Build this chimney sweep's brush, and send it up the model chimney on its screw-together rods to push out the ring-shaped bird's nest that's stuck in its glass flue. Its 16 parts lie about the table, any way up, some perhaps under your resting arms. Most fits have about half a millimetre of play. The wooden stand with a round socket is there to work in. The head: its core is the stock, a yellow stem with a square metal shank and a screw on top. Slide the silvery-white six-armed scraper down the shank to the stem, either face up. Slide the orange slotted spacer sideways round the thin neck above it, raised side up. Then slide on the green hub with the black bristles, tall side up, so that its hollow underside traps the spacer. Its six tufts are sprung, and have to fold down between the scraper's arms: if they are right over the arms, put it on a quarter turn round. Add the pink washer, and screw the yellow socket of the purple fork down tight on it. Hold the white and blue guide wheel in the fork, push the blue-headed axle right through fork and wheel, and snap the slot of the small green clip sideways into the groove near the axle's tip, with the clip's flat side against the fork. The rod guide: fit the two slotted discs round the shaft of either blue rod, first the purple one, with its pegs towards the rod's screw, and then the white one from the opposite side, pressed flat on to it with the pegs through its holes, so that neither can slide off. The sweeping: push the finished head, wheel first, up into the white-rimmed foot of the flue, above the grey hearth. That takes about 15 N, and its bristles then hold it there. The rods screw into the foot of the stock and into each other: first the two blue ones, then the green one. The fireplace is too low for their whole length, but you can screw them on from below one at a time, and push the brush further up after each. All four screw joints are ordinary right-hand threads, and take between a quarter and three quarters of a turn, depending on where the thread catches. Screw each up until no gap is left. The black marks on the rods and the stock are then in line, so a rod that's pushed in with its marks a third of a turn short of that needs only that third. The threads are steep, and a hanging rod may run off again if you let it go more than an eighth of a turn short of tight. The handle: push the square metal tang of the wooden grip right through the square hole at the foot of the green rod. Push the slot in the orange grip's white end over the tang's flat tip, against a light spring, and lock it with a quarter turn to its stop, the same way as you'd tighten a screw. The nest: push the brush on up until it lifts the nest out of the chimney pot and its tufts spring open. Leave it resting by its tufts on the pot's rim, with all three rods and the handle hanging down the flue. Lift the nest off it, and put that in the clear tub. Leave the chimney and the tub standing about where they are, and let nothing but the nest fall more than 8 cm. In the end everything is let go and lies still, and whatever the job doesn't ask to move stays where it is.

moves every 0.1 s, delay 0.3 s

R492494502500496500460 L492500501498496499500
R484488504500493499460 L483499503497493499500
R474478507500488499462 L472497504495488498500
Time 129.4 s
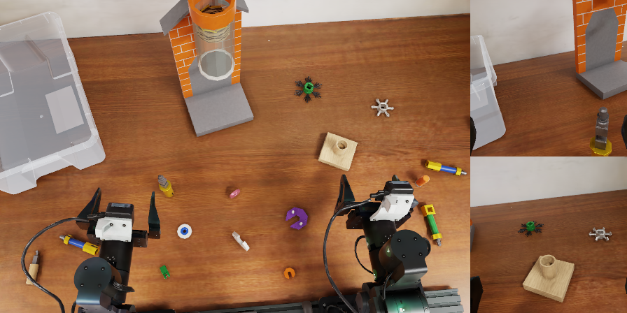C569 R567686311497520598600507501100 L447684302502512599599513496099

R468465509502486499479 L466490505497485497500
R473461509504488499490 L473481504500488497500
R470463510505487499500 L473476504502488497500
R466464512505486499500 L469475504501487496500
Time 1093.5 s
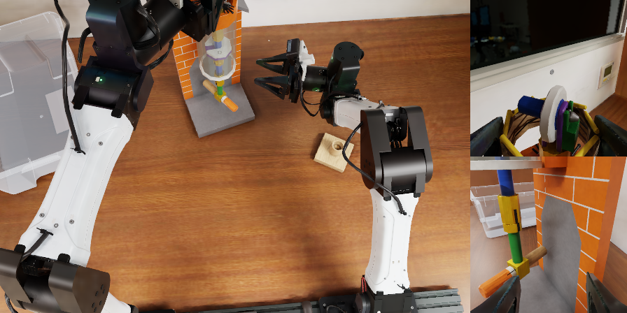C569 R512688375401501513513499599045 L492611367561502580580500439061

hold
L500493500
L500488500
L500483500
L500482499
L500483500
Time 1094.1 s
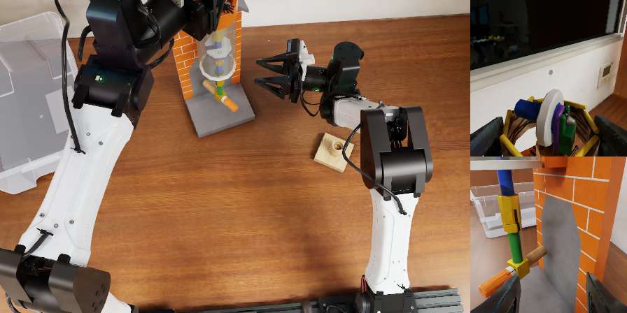C569 R512688375401501513513499599045 L493609367561503579579500439061

L500484500
L500484500
L500484500
L500483500
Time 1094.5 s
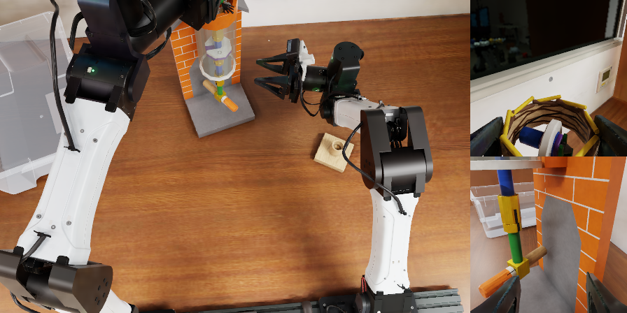C569 R512688375401501513513499599045 L493604367561502579579500439061

L500484500
L501484500
L501484501
L501490501
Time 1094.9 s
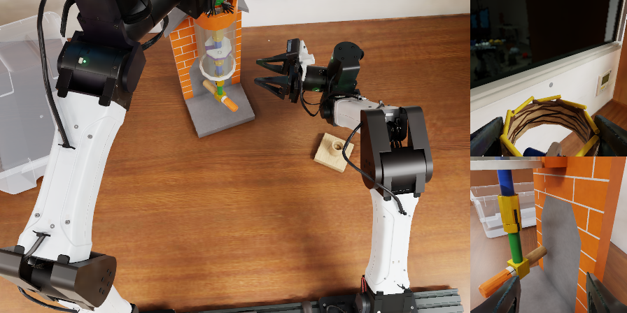C569 R512688375401501513513499599045 L492598367561502579579500439061

L500496501
L500502501
L500503502
L500503502
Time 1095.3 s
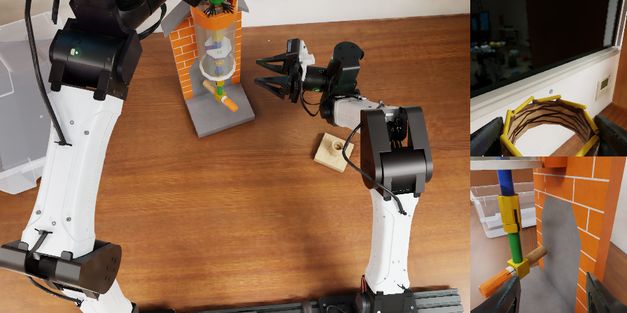C569 R512688375401501513513499599045 L493592367561501579579501439061

L500503502
L500503501
L500502501
L500502501
L500502501
L500502501
L500502501
L500502501
L500502501
L500502501
L500502501
L500498501
L500493500
L485494505498496501500
L470497509496492502500
L473499508498493502500
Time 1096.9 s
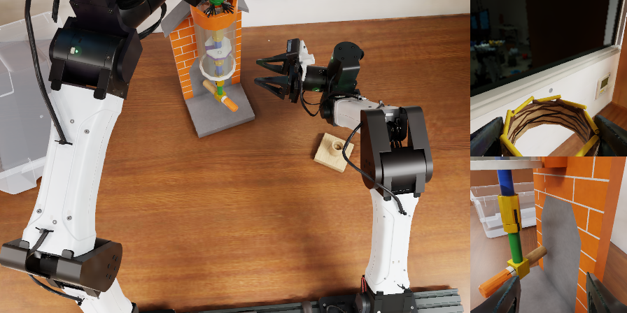C569 R512688375401501513513499599045 L493593367561503579579500439061

L465504511498491502500
L462511512496490503500
L455514513495488503500
L465508510498490503500
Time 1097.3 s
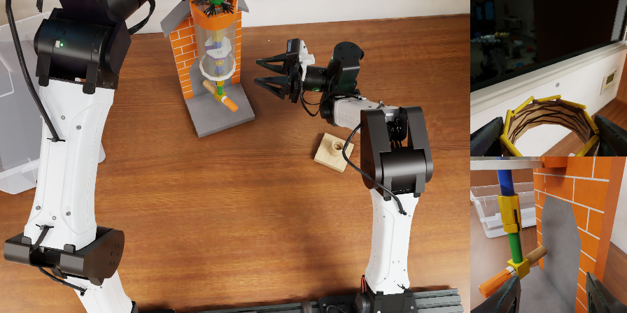C569 R512688375401501513513499599045 L488592368558507581582498442061

L465510508497491503500
L462515506495490504500
L453517507495488504500
L464512505497491503500
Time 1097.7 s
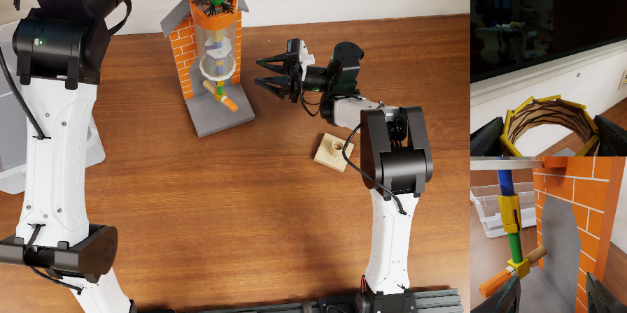C569 R512688375401501513513499599045 L477597371549513586587497451061

L464515502495491503500
L461516499494490503500
L453518499494488504500
L463512497496491503500
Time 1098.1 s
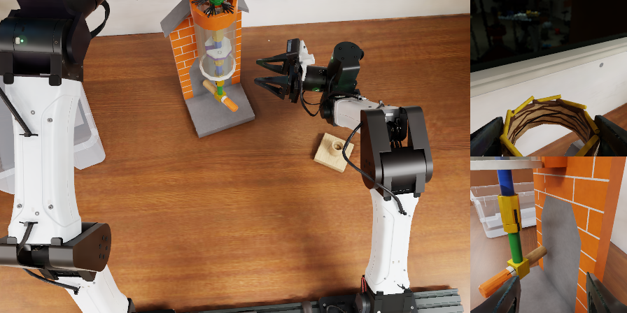C569 R512688375401501513513499599045 L466600374541518589591496459061

L464509493496491503500
L463508490496491503500
L455512490495489504500
L465506490497491503500
